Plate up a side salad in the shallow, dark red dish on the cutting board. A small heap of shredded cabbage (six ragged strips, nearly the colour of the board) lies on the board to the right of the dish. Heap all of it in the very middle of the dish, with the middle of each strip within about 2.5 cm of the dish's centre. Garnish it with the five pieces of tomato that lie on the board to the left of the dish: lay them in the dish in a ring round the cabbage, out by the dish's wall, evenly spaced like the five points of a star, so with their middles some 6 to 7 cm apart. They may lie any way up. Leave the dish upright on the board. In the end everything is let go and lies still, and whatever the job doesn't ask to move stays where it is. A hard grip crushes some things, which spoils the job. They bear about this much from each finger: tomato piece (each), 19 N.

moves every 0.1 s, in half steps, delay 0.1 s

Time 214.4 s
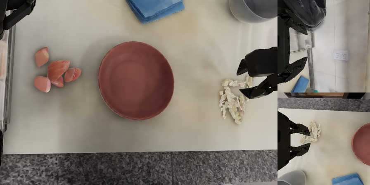C567 R628671296499600499485501599037e669591224 L483633335506528596600502493095e483624188

R504502501
R501504502
R501508502
R501508502
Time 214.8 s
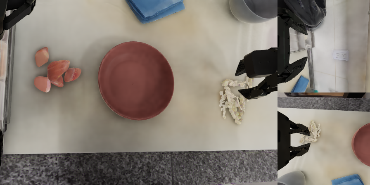C567 R628672296500600499485501599037e670591225 L483633335506528596600502493095e483624188

R499508502
R499508502
R498504501
R500504500
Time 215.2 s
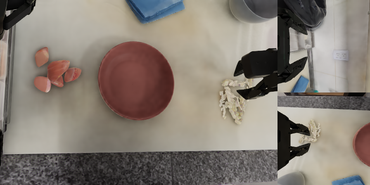C567 R628673296500600499485501599037e669591225 L483633335506528596600502493095e483624188

R501506502
R500510500
R498508501
R498506501
